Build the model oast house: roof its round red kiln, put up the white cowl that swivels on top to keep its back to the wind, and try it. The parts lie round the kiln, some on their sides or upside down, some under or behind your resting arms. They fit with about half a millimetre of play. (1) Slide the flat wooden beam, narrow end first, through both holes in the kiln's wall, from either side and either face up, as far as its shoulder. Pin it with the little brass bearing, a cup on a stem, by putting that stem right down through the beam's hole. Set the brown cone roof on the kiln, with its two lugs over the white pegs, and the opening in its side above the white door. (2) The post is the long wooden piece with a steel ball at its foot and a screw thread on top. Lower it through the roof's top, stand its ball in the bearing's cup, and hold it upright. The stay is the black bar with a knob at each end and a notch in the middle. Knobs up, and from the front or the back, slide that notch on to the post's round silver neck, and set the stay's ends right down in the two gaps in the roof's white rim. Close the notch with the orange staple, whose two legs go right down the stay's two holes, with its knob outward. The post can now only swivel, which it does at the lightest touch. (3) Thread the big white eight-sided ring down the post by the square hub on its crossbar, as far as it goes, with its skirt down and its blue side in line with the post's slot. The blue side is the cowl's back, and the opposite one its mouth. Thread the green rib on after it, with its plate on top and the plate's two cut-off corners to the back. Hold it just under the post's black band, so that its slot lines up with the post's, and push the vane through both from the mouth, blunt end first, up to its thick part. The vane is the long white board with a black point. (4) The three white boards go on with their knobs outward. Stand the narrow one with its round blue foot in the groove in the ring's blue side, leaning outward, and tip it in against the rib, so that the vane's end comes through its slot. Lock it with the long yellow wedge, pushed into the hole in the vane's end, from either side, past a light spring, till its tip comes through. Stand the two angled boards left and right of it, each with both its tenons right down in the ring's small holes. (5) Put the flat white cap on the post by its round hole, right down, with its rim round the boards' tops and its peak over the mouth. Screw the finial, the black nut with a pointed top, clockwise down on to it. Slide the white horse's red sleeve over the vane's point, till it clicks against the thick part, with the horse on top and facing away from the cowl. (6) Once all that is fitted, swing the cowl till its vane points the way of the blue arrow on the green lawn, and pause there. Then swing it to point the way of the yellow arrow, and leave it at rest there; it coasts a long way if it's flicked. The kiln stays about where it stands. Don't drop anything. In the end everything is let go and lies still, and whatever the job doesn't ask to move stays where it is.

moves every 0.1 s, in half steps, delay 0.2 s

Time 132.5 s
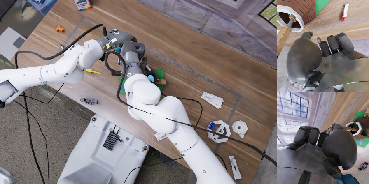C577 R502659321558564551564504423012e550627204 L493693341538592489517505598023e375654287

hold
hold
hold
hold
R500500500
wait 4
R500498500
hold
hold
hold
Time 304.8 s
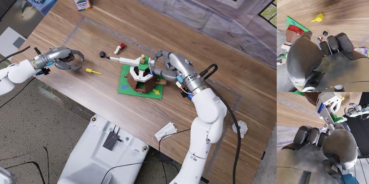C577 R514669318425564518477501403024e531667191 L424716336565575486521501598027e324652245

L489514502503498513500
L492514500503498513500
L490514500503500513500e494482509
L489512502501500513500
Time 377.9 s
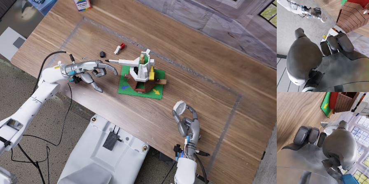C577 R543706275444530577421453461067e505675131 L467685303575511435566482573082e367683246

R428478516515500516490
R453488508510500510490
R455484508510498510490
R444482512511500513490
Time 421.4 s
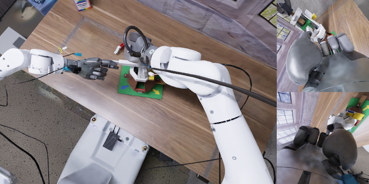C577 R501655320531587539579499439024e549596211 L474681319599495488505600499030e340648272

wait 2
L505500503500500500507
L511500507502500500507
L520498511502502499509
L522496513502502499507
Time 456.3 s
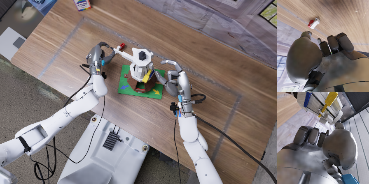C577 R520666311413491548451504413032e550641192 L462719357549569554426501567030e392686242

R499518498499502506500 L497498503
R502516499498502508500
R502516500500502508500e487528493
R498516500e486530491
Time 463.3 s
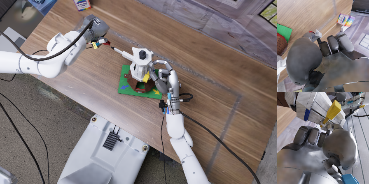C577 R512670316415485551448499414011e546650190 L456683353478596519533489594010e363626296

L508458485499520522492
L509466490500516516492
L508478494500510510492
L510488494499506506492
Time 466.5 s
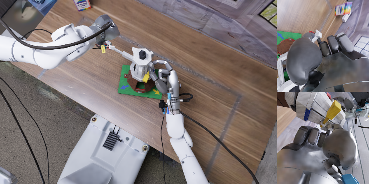C577 R512670316415485551448499414011e545651190 L463674345464591522554501584010e370610301

L510498494
L512498494
L512500494e516482504
L512498494e516478504
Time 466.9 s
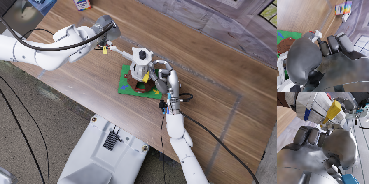C577 R512670316415485551448499414011e545651190 L465673344464591522554501584010e372608301

L507496497
L509496498
L512498494
L510498494
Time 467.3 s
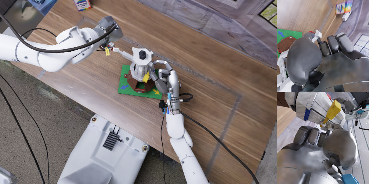C577 R512670316415485551448499414011e545651190 L467673343464590522554501584010e374606301

L509498496
L509498496e514480501
L510498494e514476501
L509498496
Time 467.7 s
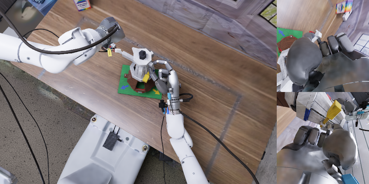C577 R512670316415485551448499414011e545651189 L469673342464591522554501584010e376605302

L512498494
L510498494
L510498494
L510498494
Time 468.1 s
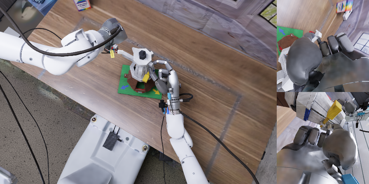C577 R512670316415485551448499414011e545651189 L471673341464591523554500584010e378603302

L509498496e515482499
L509498496e515480499
L512498494
L509498496
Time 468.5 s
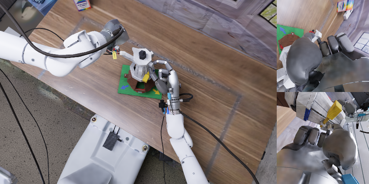C577 R512670316415485551448499414011e545651189 L472673339464591522554501584010e380602302

L507498497
L505500497
L505500497
L505498497
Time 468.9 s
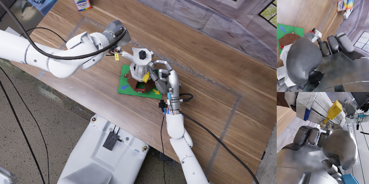C577 R512670316415485551448499414011e545651189 L474673339464591523554500584010e382601302

L505498497e506486499
L505500497500500498492e508484500
L504498499
L505500497
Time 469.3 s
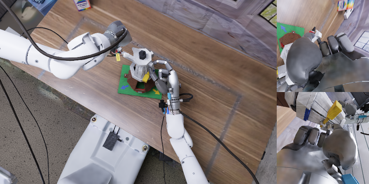C577 R512670316415485551448499414011e545651189 L475673338465591522554500584010e383600302

L505500497
L505500497
L505500497
L505500497
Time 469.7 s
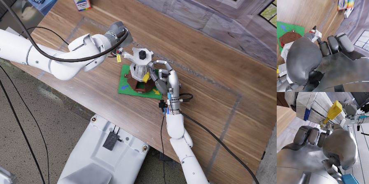C577 R512670316415485551448499414011e545651189 L476673337465591523554500584010e384599302

L503500497
L503500497
L503500497
L500500500
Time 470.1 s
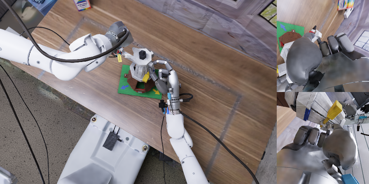C577 R512670316415485551448499414011e545651189 L476673337465591523554500584010e385599302

hold
hold
hold
L500500500500500500520
L500500500500500500520
L500500500500500500514
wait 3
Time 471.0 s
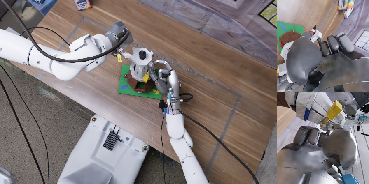C577 R512670316415485551448499414011e545651189 L477673337465591523554500584025e385598302

hold
L507482496
L514464491
L522440487500504498500
L524428483502510499500
L520438486502510499500
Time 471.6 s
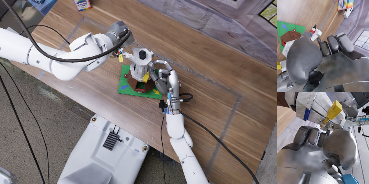C577 R512670316415485551448499414011e545651189 L478667335464591522554501584025e386596302

L510454482502520499500
L502464476500534500500e450474493
L498468475500538500500e439480490
L496466481502538499500
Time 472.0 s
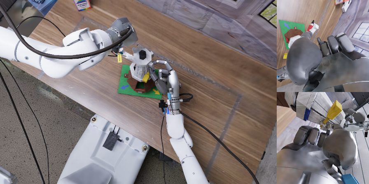C577 R512670316415485551448499414011e545651190 L481658330468591528567501574025e382591301

R501500502500490500492 L497474477502538499500
R503500507500482500492 L497476477502538499500
R506500510500482500492 L497478477500538498500
R504500509500484500492 L495480476500538498500
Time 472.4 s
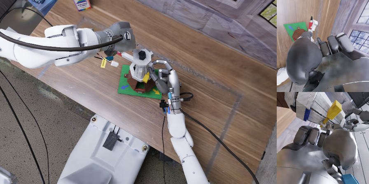C577 R512670316412485545454499411011e545652191 L481654325478590537585500552025e371589299

R503500507500486498492 L497482479502536499500
R503500507500488498492 L496484481502536500500
R504500507500488498492 L496486481502538500500
R504500507502488499492 L498486481502538499500
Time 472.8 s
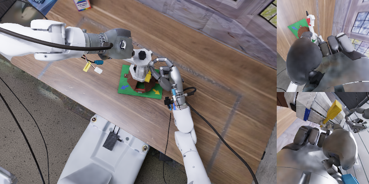C577 R512670317408484536464499407011e542653196 L481651319489590542597500526025e364589297

R503500507502494499492e485514511 L498490481500536498500
R503500505 L498492481500536500500
L498494483502536500500
L498496481502538499500e503512505
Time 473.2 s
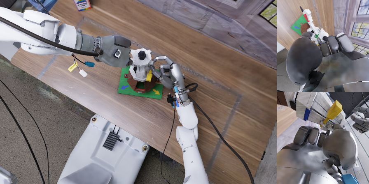C577 R513670318406485530469500405011e540655199 L480650314501590543600500498025e361589296

R502500500498500501519 L499500477502538499500e509514506
R502500500498500500519 L501504478500538500500
R500500500500500500513 L502506476500538500500
L502508476500538500500
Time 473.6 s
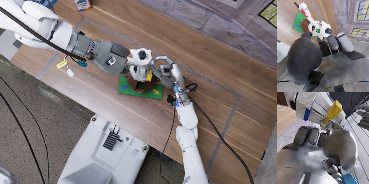C577 R513669318406485531469499405023e540655198 L480650309514589543595500470025e362590296

R516506493 L500516475500538500500
R538508486 L502520476500538500500
R552510477499508498500 L502514484498522500500
R555510468497516495500 L504504493498506500500
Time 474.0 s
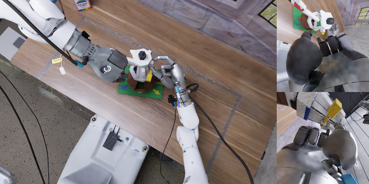C577 R516670317406484530470499405025e541654196 L480653304525589539583501445025e366591298

R527506463493526494500e544474416
R496502466491534494500e547462402
R479492466491534496500
R477488468491534496500
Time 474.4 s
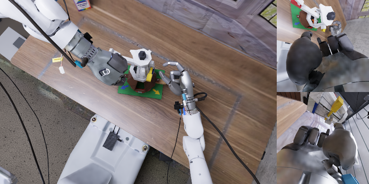C577 R523672312413491548452498412025e546650186 L480653303526589537582500442025e368592299

R474492469491534496500
R468494468491534494500
R467496472491534494500
R467494474491534496500
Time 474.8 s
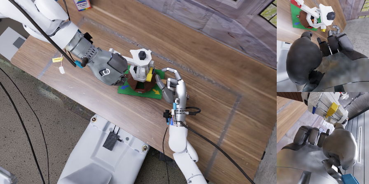C577 R520670307428499570430496428025e551644172 L480653303526589537582500442025e368592299

R467492476491532494500
R464492477491532494500
R464494479491534494500e440600441
R464492479493536496500
